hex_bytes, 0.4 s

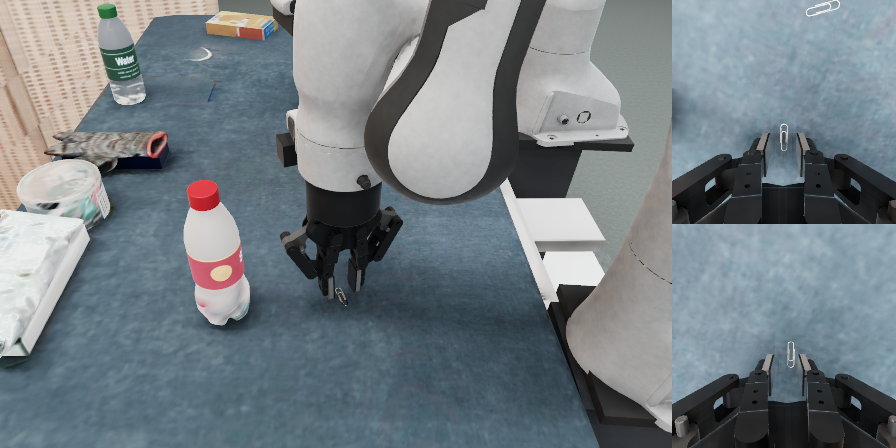R -13 433 880, 0 100 -1, -41 1 91, 22. L 8 437 422, 0 100 0, 93 0 36, 24. Camera 468, 0 64 77, 100 0 0

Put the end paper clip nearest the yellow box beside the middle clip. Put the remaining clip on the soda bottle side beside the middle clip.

8017FD7FF7F980A7FEBC5800800800800800800B77
